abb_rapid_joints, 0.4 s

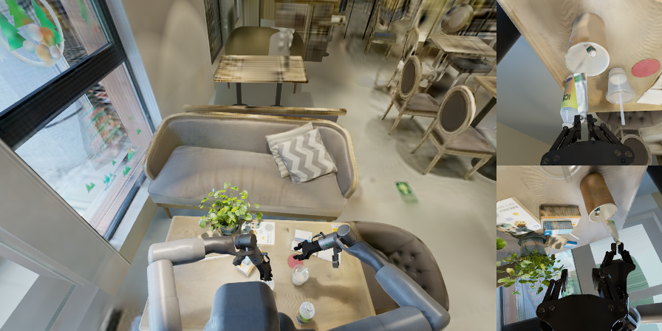R joints 109 78 -122 -101 -118 -22 -60, 371 -227 301, 5 71 -70, -93 28 22, 40. L joints -90 18 102 -94 123 -42 46, 286 -100 242, -28 -41 -87, 94 -32 -15, 11. Camera -54 9 1356, 69 -2 -73, -4 -100 0
T_ROB_R: MoveAbsJ [108.9,78.3,-121.9,-100.9,-117.8,-21.6,-59.7], vmax, fine, tool0;
T_ROB_R: g_MoveTo 39.9;
T_ROB_L: MoveAbsJ [-90.3,17.8,102.3,-94.5,122.9,-41.9,46.0], vmax, fine, tool0;
T_ROB_L: g_MoveTo 10.9;

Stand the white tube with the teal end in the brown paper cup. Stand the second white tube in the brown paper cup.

T_ROB_R: g_MoveTo 40.2;
T_ROB_L: MoveAbsJ [-87.2,18.8,105.3,-94.0,125.6,-38.7,44.4], vmax, fine, tool0;
T_ROB_L: g_MoveTo 3.2;
